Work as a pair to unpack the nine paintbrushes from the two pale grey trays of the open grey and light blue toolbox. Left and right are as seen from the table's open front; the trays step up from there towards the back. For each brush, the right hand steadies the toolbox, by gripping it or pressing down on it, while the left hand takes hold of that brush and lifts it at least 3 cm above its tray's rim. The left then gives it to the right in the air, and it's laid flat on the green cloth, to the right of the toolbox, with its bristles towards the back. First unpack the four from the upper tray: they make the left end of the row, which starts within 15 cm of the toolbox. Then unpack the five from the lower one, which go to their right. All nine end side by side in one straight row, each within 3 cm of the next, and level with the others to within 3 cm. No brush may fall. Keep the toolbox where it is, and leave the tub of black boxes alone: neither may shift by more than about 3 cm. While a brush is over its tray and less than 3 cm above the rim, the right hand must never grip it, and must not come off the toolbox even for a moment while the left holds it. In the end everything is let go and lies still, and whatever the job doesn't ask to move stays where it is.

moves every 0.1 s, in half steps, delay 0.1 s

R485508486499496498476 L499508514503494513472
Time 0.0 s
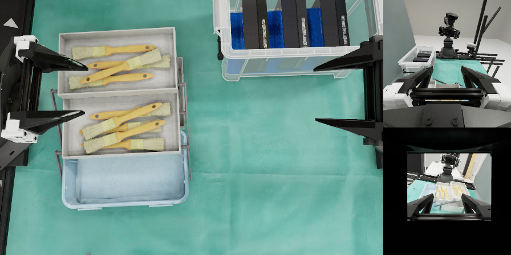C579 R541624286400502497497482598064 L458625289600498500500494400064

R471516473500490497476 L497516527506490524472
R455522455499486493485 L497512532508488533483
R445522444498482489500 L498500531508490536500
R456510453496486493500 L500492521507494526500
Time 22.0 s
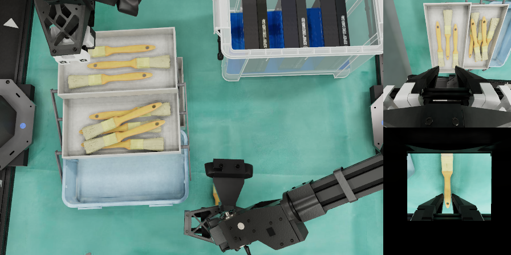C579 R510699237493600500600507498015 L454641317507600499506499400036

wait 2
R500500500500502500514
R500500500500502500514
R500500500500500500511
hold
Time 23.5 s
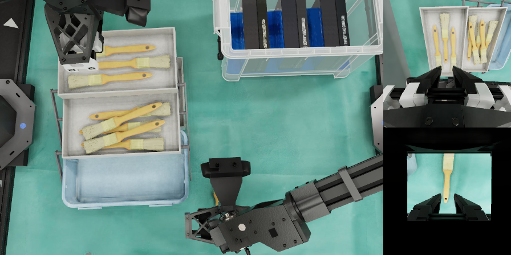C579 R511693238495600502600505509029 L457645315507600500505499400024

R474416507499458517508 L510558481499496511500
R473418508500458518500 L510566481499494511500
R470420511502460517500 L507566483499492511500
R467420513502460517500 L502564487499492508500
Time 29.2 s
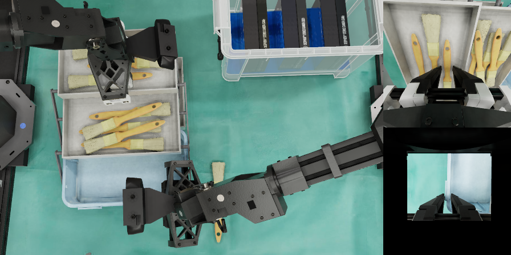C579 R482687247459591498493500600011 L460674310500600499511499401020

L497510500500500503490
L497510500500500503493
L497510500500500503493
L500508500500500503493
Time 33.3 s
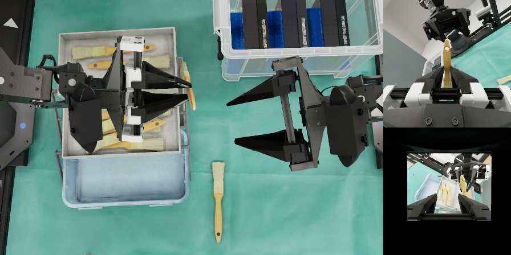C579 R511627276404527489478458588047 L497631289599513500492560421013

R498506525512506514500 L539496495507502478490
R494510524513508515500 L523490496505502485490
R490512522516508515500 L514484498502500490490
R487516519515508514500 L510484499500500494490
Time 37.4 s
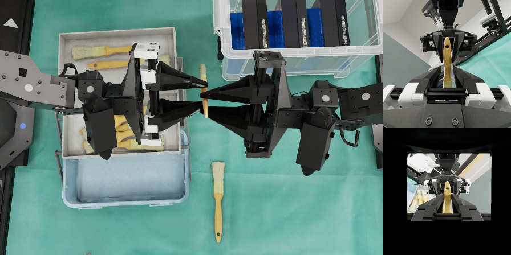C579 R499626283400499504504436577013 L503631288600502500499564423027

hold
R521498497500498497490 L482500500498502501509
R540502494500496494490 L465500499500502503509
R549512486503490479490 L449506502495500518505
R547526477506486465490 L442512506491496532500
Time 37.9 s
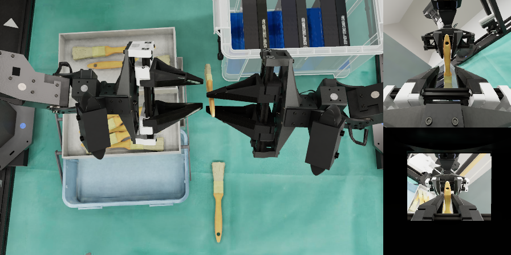C579 R503625283400501502501437577013 L500630288600503499497564423035

R542536469508482458490 L444514509489496542500
R538542464510480457490 L448520511488494547500
R531542459513478457490 L451518514487492549500
R525540456514476458490 L454508514486492544500
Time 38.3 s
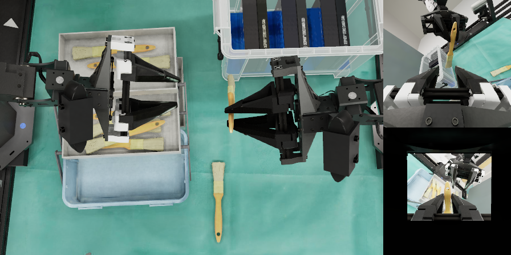C579 R510630278403525492478436574013 L491632290596527501485557419035

R523542450514476458490 L455506516487490543500
R522544449514476461490 L458508519489490545500
R518548447514476461490 L458508521489488545500
R513554446515476460490 L456508526487486543500
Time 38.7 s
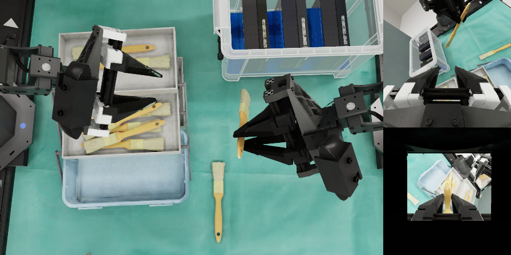C579 R514638269416550482451440563013 L482634293584555503474544414035

R512558444517474461490 L456510526487484543500
R511562443517474461490 L456508526487484543500
R509566444519474462490 L459510529487482543500
R509568444519474462490 L458514531487480543500
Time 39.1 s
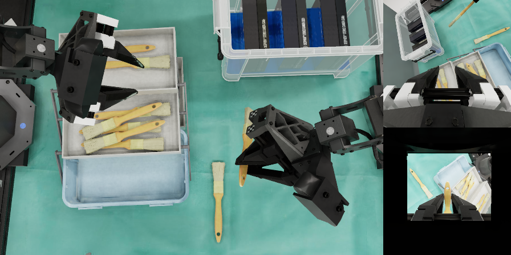C579 R516646260430568477432447551013 L475635296569572505473532409035

R509568444519474462490 L460514533486480542500
R508570445521476463490 L460516533486478542500
R508574448522476462490 L461514534486476542500
R506574449524476463490 L461516534486476542500
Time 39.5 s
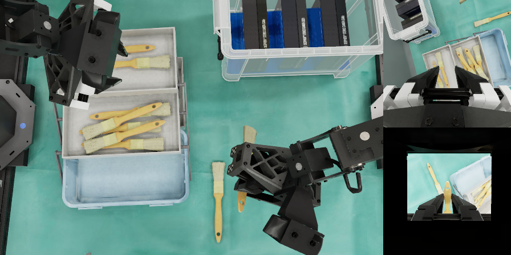C579 R517659250454586478413462532013 L468637303546589506479517404035

R505550469516484475490 L473512524493484528500
R506552471516484475490 L473512524491484526500
R503560468517482471490 L468514528490480531500
R506548473514486477490 L476512524490484525500
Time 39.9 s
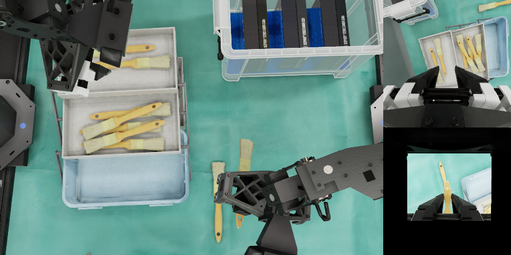C579 R517670244471594484406475521013 L462638307529596504487509401035

R507552472516484475490 L474510528490482525500
R506560473519484473490 L471514531488478529500
R506550479516486478490 L476512527491482524500
R507554481516486478490 L473512529493482517500
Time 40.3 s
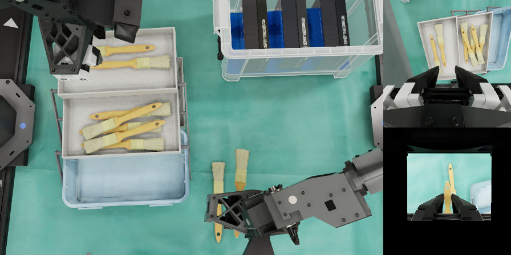C579 R517679240486599491402487512013 L458640312514599501497502400035

R504558483517486477490 L472512532495482512500
R505556488516488478490 L474510531495482512500
R505548490511490485490 L482508519497488508500
R505540493505492490490 L492506507498494504500
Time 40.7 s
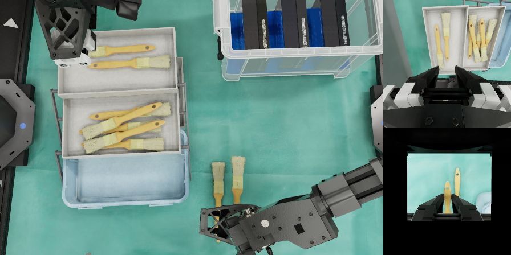C579 R517688237497600498400497506013 L455641316509600500505500400035

R505534496503494495490 L497504500
R505528496502496496490 L497504500
R505524496 L497504500
R505514496 L497504500
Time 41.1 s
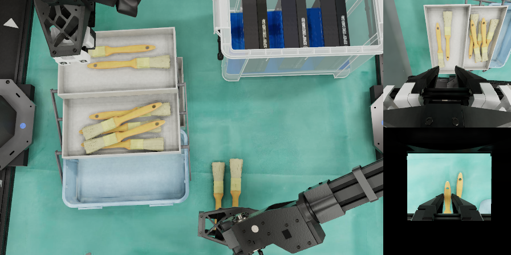C579 R517694237500600501400500505013 L454641317509600500506499400035

R504512499 L497504500
R504512499 L497504500
R506514498
R508516501
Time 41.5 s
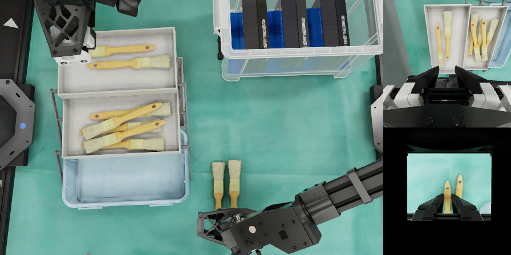C579 R517697236500600500400500505013 L454641317509600500506499400035

R508514501
R508510501
R511508501
R513504502
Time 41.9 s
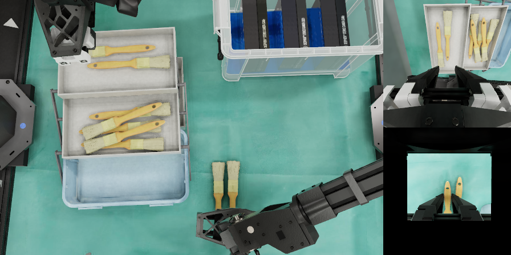C579 R516698236499600500400499505013 L454641317508600500506499400035

R513502502
R513502502
R513502502
R510502502
R506498500
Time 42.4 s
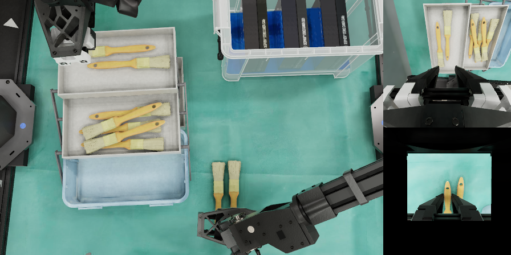C579 R517699236500600501400500504013 L454642317508600500506499400035

R503498500
R502496499
R500496500
R500496500
R500496500
R497496500
R497496500
R497496500
R497496500
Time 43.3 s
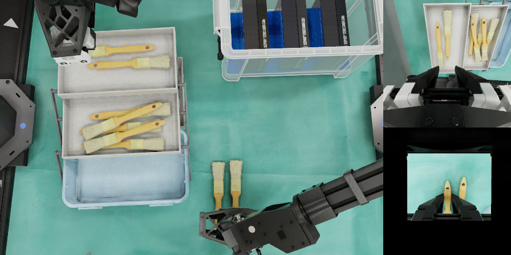C579 R518699237501600501400501504013 L454642317508600500506499400035

hold
hold
hold
R500500500500500500515
R500500500500498500515
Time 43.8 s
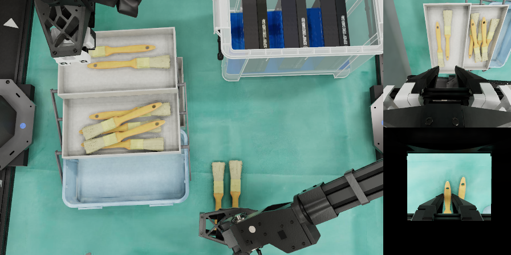C579 R518699237501600501400501503014 L454642317508600500506499400035

R500500500500500500512
hold
hold
hold
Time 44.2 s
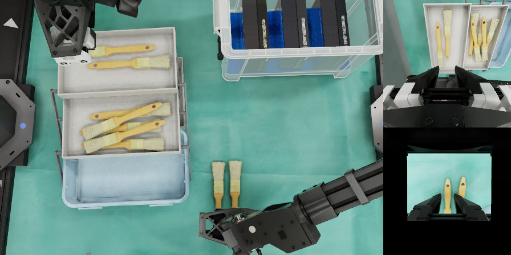C579 R518699237501600501400501503026 L454642317508600500506499400035

hold
R494482500 L506508500500502503488
R490464501 L508518501500502503488
R486440502500512506500 L511528501500502503493
R483426502498524510500 L513534499
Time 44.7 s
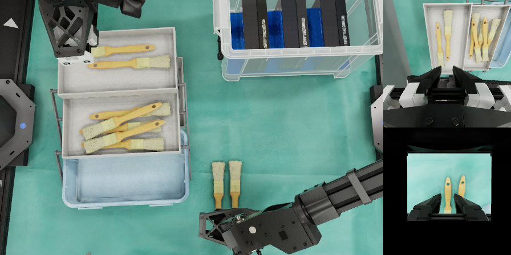C579 R518696237502600501400501504026 L455644317507600500506499400025

R480422504498536513514 L517540498500502506500
R477426507496540514514 L517544498499502508500
R472432511496542514508 L514552498499500508500
R468434512495542515500 L513556499501500510500
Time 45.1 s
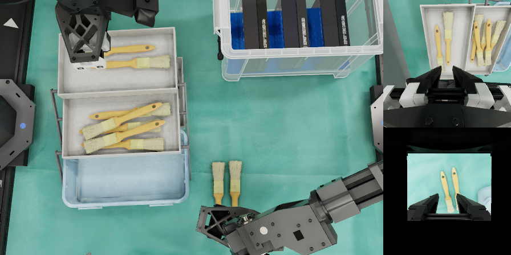C579 R515682237494600500404494528040 L458652317503600499506499400024

R464438516493544514500 L510556499499500508500
R459442520493544514500 L507554496500502506500
R458448521493544514500 L503548497
R455450521492544515500 L502544496
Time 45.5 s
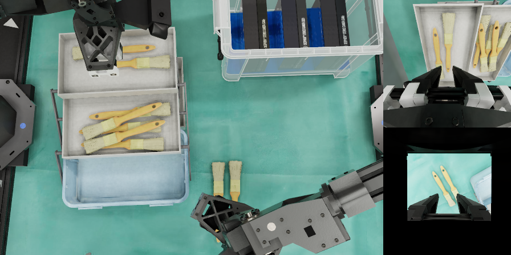C579 R511674239487599499414489549040 L459660318500600499507499400024

R455456521491544514500 L500540497
R452458521491544514500 L500534497
R449464521491544514500 L499530496
R449472521491544514500 L499526498
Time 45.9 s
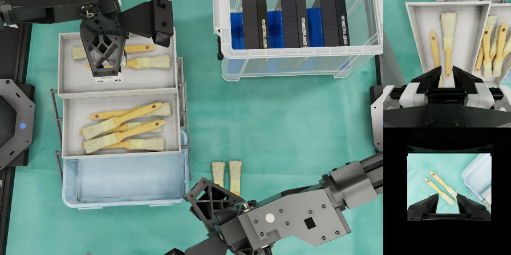C579 R505668241480598499431487571040 L459667318500600499506499400024

R448482522489544515500 L500524497
R446492521489542515500 L499522496
R446504521488542513500 L499514496
R445516519488542511500 L499506496
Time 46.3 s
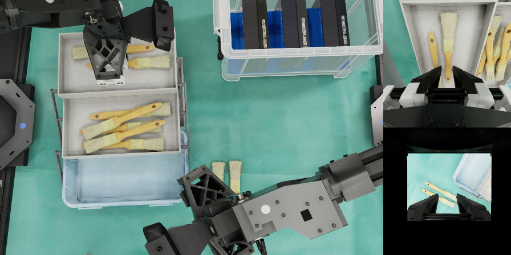C579 R498663243471596498453488587040 L459671318500600499507499400024

R444530518486542512500 L499502496
R444540518486542512500
R444556515485540513500
R447566515485538510500
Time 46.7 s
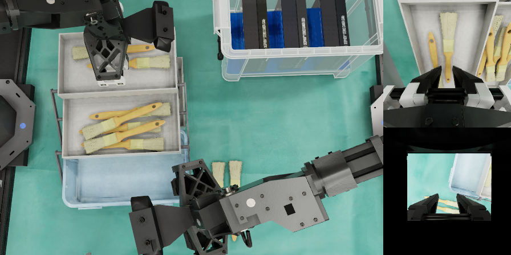C579 R490667245464593497477494597040 L459671317499600499506499400024

R462554515490526506500
R474556513496514501500
R478556511500508500500
R480556510
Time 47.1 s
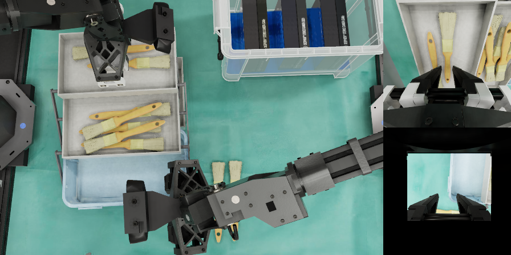C579 R485674245459591497491500600040 L459671317499600499506499400024

R481550512500504500500
R484538512
R489532512
R494532511
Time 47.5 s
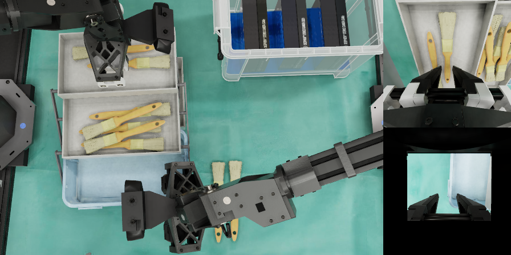C579 R483679245458591497492500600040 L459671317499600499506499400024

R495534512
R496534511
R495534510
R496534511
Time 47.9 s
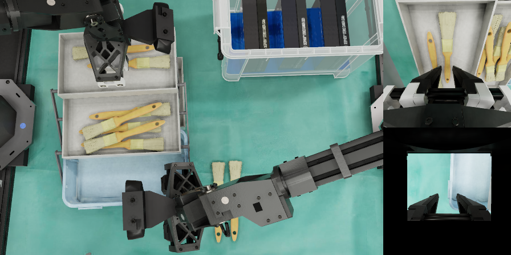C579 R482682245458591496492500600040 L459671317499600499506499400024

R498530513
R498524513
R498522513
R496518511
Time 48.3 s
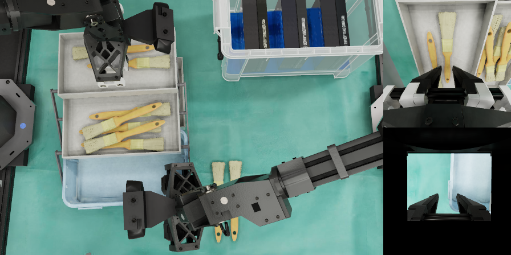C579 R482684245458591496492500600040 L459671317499600499506499400024

R496518511
R496514511
R498508507
R498502501
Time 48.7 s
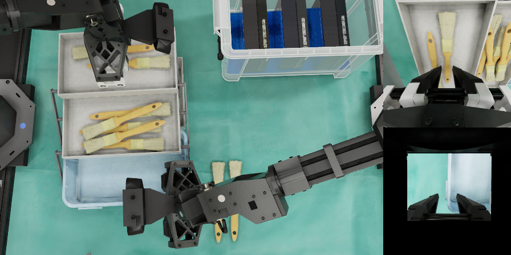C579 R482686247459591498493500600040 L459671317499600499506499400024

hold
hold
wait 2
R500500500500500500468 L503512500
R500500497500500500468 L502524499
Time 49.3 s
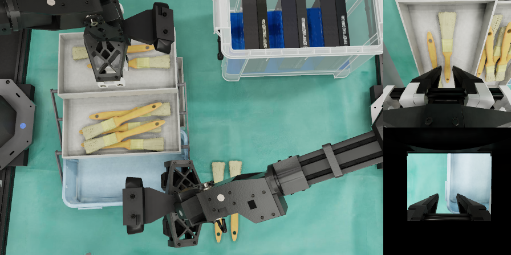C579 R482686247459591498493500600034 L459671317499600499506499400024

R500500500500500500480 L502528499
L502526499
L500518497
L499512498
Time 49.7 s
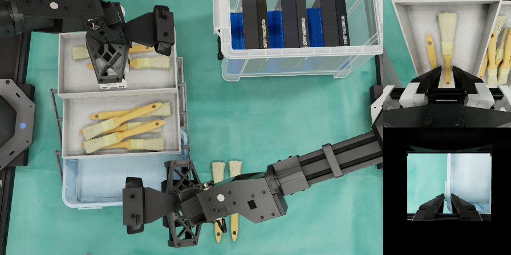C579 R482686247459591498493500600011 L459674317500600500506500400024

L500510497498500504482
L497510497498500504482
L499508498500500503491
L500508497500500503494
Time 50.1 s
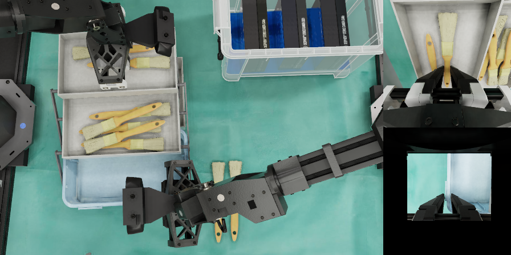C579 R482686247459591498493500600011 L459675317500600500506500400012

L500508497500500503494
L500506497498500501494
L500484497
L500462497
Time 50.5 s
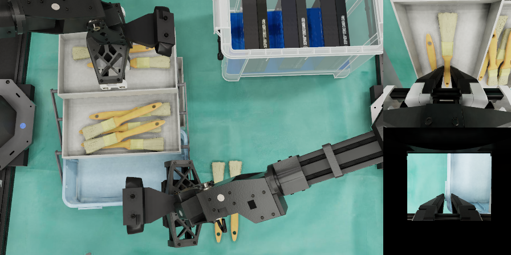C579 R482686247459591498493500600011 L459674317499600500506500400012

L503434497500498497490
L511410501505496490490
L514404501507496486490
L517404495509492476490
